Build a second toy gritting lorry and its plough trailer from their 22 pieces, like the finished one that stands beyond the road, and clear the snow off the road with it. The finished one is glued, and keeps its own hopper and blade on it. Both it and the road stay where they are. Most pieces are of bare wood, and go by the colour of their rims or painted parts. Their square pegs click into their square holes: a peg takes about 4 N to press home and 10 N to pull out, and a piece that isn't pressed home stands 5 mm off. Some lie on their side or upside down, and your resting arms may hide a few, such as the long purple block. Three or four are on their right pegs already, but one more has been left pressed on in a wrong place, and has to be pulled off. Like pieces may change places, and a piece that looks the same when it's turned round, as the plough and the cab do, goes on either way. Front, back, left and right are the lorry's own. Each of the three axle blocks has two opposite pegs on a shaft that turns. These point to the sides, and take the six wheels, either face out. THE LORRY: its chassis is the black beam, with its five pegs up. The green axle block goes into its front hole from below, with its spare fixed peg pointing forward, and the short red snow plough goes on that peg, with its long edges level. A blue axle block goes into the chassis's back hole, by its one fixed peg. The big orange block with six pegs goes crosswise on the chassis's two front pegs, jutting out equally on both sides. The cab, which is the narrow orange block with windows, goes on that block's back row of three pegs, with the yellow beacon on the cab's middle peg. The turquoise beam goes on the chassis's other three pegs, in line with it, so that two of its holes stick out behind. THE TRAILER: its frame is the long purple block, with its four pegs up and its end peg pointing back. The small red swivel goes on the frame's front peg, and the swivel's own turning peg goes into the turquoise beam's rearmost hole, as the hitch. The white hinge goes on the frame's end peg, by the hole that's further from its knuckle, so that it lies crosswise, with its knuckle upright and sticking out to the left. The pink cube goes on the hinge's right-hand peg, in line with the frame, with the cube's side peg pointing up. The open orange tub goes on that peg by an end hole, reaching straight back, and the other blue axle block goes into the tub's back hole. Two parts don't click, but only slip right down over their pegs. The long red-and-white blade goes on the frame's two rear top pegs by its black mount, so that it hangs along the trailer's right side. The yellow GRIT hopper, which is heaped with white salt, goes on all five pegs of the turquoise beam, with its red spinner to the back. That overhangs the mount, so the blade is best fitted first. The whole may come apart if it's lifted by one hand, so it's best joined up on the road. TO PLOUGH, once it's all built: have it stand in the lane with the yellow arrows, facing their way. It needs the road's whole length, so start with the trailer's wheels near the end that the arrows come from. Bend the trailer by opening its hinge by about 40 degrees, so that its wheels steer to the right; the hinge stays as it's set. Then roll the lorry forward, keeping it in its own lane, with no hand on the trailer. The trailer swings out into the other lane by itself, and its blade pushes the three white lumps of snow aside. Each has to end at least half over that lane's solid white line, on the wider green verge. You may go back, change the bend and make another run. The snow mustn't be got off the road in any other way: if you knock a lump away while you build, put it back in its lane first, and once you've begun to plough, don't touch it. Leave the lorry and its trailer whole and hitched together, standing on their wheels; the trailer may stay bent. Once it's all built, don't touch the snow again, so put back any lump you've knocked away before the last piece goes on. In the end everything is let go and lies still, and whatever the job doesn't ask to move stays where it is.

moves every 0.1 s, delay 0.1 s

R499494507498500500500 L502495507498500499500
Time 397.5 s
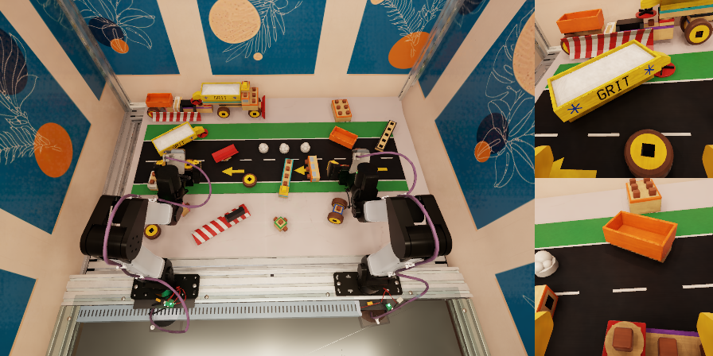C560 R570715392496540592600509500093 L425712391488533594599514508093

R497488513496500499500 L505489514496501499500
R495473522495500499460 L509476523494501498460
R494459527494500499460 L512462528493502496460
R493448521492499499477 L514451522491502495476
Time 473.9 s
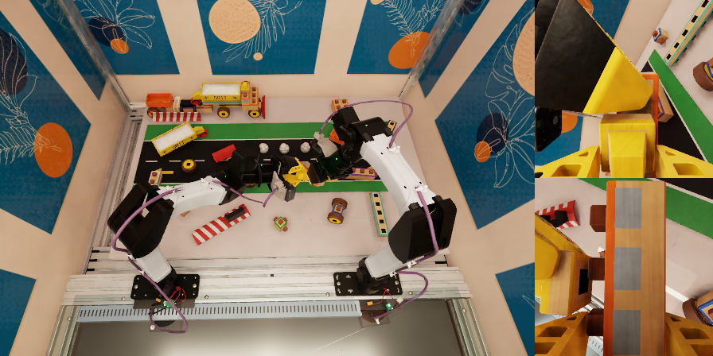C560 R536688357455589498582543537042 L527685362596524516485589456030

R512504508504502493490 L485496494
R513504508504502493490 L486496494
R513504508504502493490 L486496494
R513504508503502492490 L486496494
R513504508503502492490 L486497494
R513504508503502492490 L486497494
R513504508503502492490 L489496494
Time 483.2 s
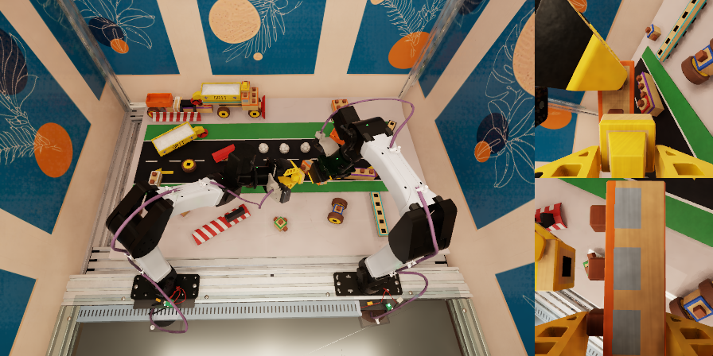C560 R538688359460592501585536538042 L524689362596525516484588454030

L505493503501497499490
L505493503
L505493503
L504493503
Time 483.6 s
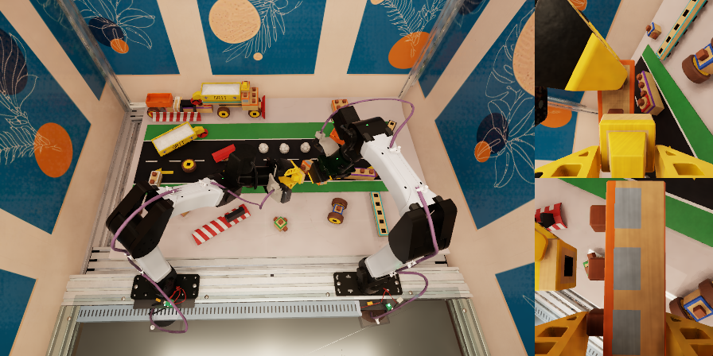C560 R538688359460592501585536538042 L524689362595525516485588454030

L504493503
L504493503
L504493503
L504493503
L504493503
L503494502
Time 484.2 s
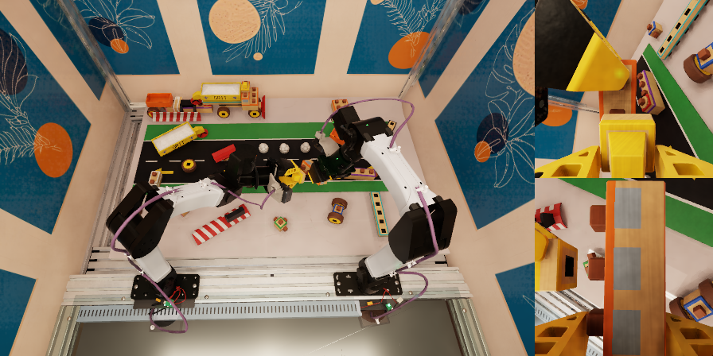C560 R538688359460592501585536538042 L525688362595525517485588454030

L502496502
L501498501
hold
hold
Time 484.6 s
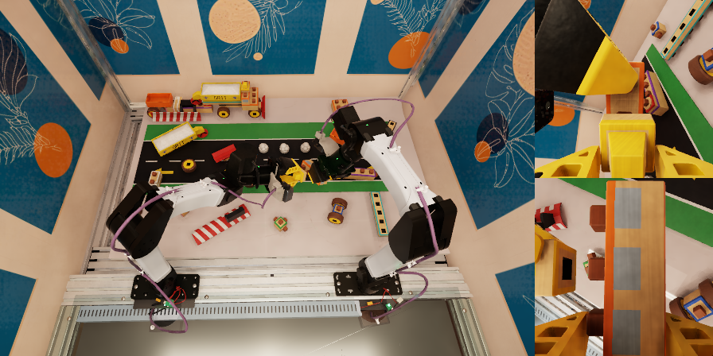C560 R538688359460592501585536538042 L525687363595524518486588455031

hold
L503500501
L505500503501500499490
L505501503
L506505504
L507506504
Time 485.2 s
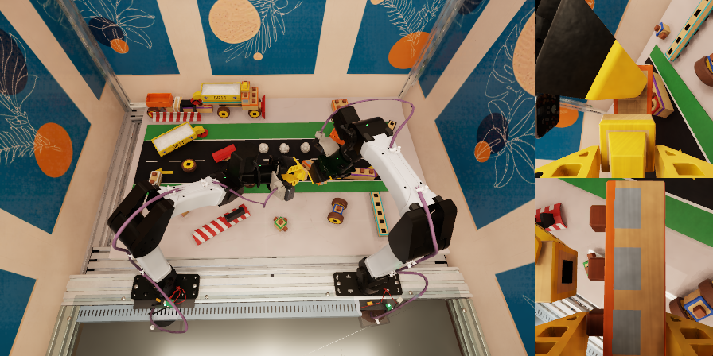C560 R538688359460592501585536538042 L527686363596523518487589456031

L506505503
L503504502
L501503501
L501504501
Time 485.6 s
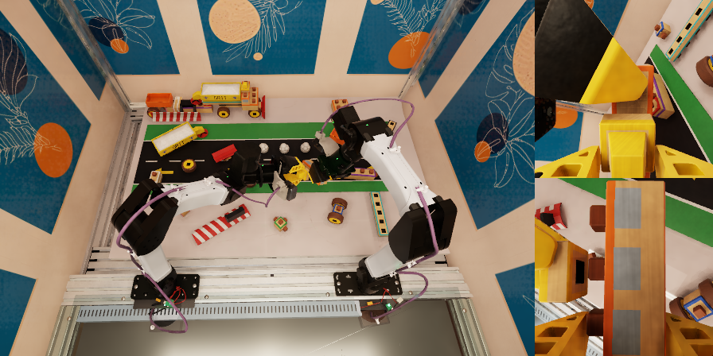C560 R538688359460592501585536538042 L528687364596523518487589456030

L500504501
L501504501
L501504501
L500504501
L500504501
L500504501
L500504501
L500504501
L500504501
L500503500
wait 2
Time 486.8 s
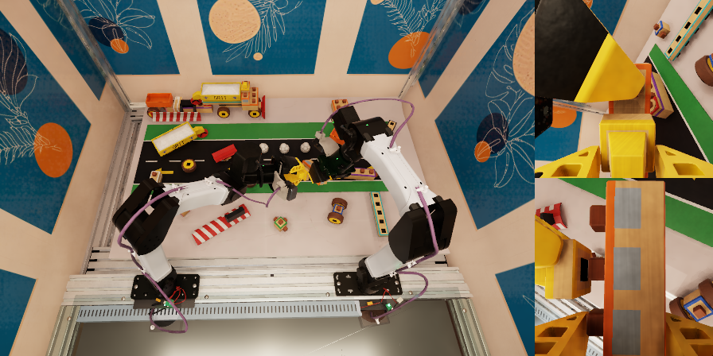C560 R538688359460592501585536538042 L528687364596523518487589455031

hold
L500502500
L501503500
L502503500
L502503501
L502507500498500501490
L501511499498500502490
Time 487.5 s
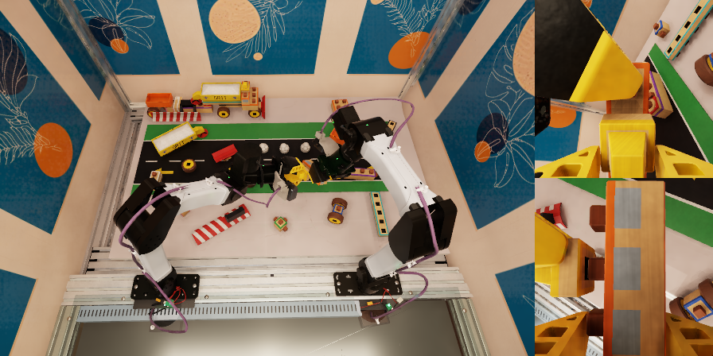C560 R538688359460592501585536538042 L528688364595524518487588455030

L500511499
L500511498498500502490
L501506495498500501490
L503502492499501500490
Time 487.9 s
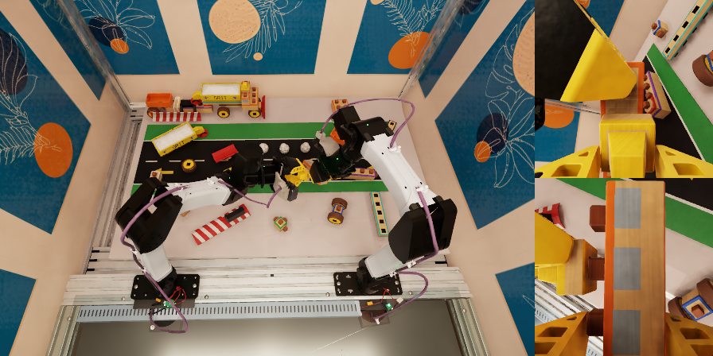C560 R539689359461592502586536537042 L529689364595524518487588455030

L504496494500501499490
R498500499 L504491496501501498490
R498500499 L502489501502500498490
R498500499 L500487506502499498490
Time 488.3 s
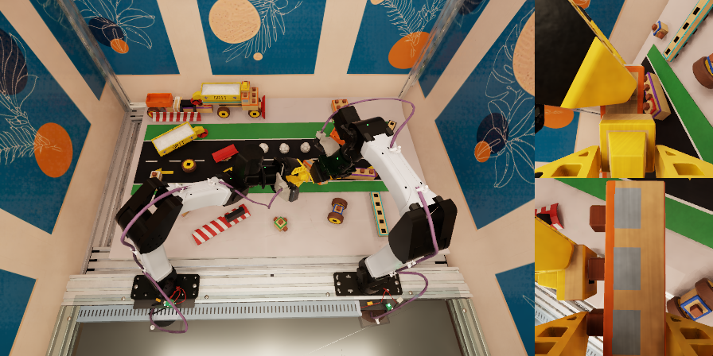C560 R539689359461592502586535537042 L530689364595523518487588455031

R498500499 L498492508
R498500499 L495498509501498500490
R498499499 L495506505499498502490
R498499499 L494510504499499502490
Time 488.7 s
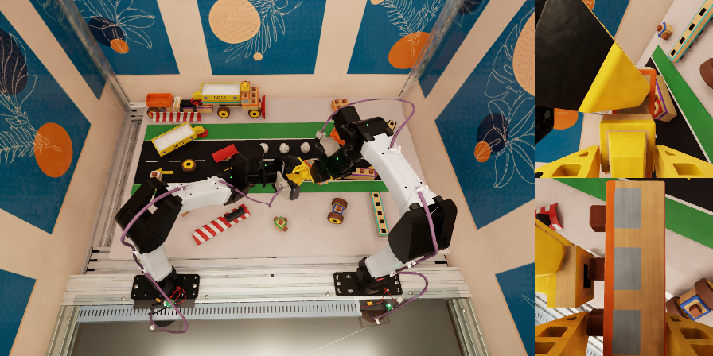C560 R539689359461592502586535537042 L530687364596522518488589456030

R498499499 L495512501498499503490
R498499499 L496513497498500503490
R498500499 L497511496498501502490
R498499499 L499508494
R498500499 L498505497499501501490
R498500499 L498502499
R498500499 L497501500500500501490
R498500499 L497501502
R498499499 L496502503500499501490
R498500499 L495504504
R498500499 L496506502
R498499499 L496507501499499502490
R498499499 L497506500
L497505499
L499506500499500501490
L499506502
L499506502
L499505502
L499506502
L499506502
L499505502
L499506502
L499506502
L499506502
L499505502
L499506502
L499505501
L499505501
L499506501
L499505501
L499506501
L499506501
L499505501
L499505501
L499506501
L497511504498500503490
L494517506498499504490
L494519506497499504490
L494522506497499505490
L497521498497500505490
L500519491497502505490
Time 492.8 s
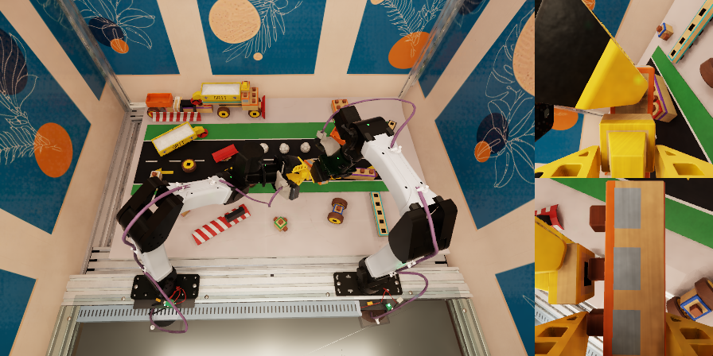C560 R539689359461592502586535536042 L530688365596522518488589456030

L503511489498502503490
L505503490499503502490
L504497494500502501490
L504490498502501500490
L502491503502500500490
L499492508502498500490
R498500499 L497501508501498502490
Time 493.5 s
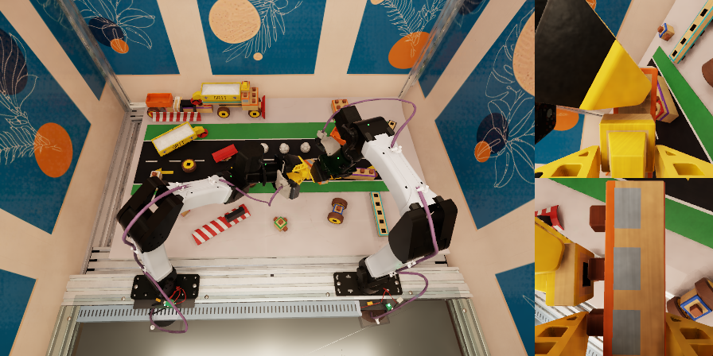C560 R539688359461592502586536536042 L530686365596521518488589456031

R498500499 L494508509500497503490
R498500499 L496513504499498504490
R498500499 L496518501498499504490
R498500499 L498517497498500504490
R498500499 L499516493498501504490
R498500499 L500512493498501503490
R498500499 L501508494499501503490
R498500499 L500505496500501502490
R498500499 L500502499
R498500499 L499502501500500502490
R498500499 L498503503500499502490
R498500499 L497506503
R498500499 L497508504499499503490
R498500499 L498508501
R498500499 L499508499
R498500499 L501508499
R498500499 L501509501
R498500499 L501509501
R498500499 L501509502
R498500499 L501509502
R498500499 L501509501
R498500499 L501509501
R498500499 L501509502
R498500499 L501509501
R498500499 L501509501
R498500499 L494503498500500502490
R498500499 L488499495
R498500499 L484496493500500501490
R498500499 L481494490
L481493490
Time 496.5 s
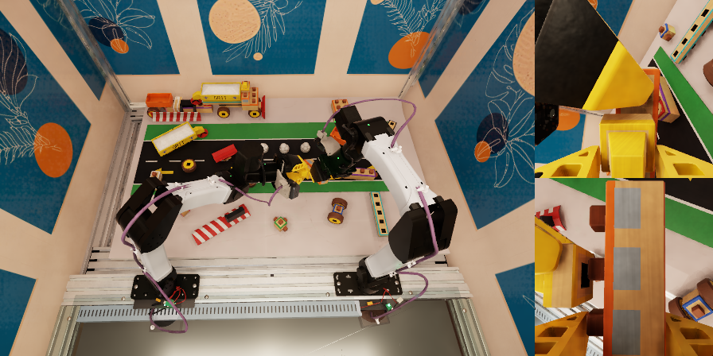C560 R538688359459591501585538536042 L529686364596521518489589456030

R503502501 L481494490
R506503502501500496490 L482496490
R508503503501501496490 L481498489
R510504505502501494490 L483499490
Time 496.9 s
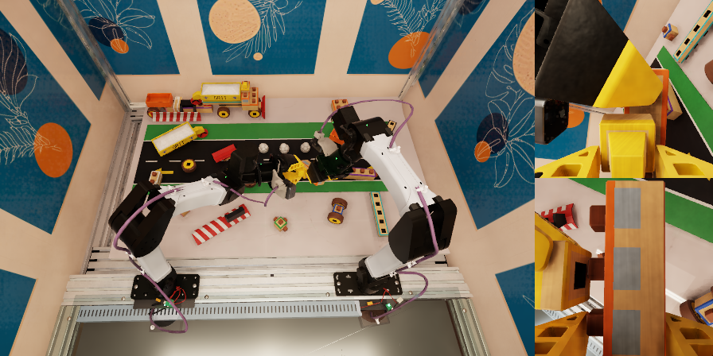C560 R536687358455589499583542538042 L527684364596520519490590457030

R511505505502501494490 L483499489
R512505506502502493490 L483500488
R512505506502502493490 L484501488498502502490
R513505506502502493490 L486501489499503501490
